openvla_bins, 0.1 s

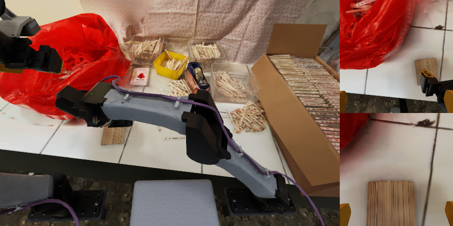R -212 17 564, -14 4 99, 99 -2 15, 93. L -348 -116 396, -2 20 98, 100 1 2, 93. Camera 548, 3 -63 -78

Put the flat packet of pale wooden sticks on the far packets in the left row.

127 131 131 128 128 128 255 128 128 128 128 128 128 255
